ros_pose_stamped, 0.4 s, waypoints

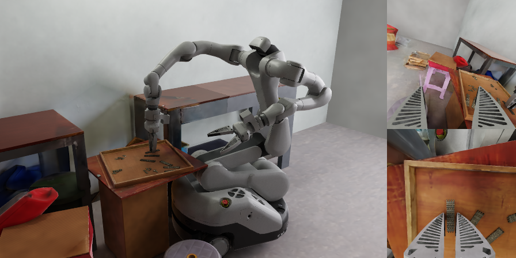R 562 -166 43, 5 0 -100, -13 99 -1, 26. L 357 248 211, 94 -3 -35, 9 -94 32, 119. Camera 966 1623 830, -32 -88 -34, -94 34 0
right_pose: {position: {x: 0.5624, y: -0.1660, z: 0.0429}, orientation: {x: -0.067, y: 0.997, z: -0.002, w: 0.026}}
right_gripper: {position: 0.0256}
left_pose: {position: {x: 0.3573, y: 0.2484, z: 0.2109}, orientation: {x: 0.810, y: 0.129, z: 0.561, w: 0.108}}
left_gripper: {position: 0.1187}

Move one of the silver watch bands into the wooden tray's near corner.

right_pose: {position: {x: 0.5623, y: -0.1658, z: 0.0429}, orientation: {x: -0.067, y: 0.997, z: -0.002, w: 0.025}}
right_gripper: {position: 0.0119}
left_gripper: {position: 0.1185}
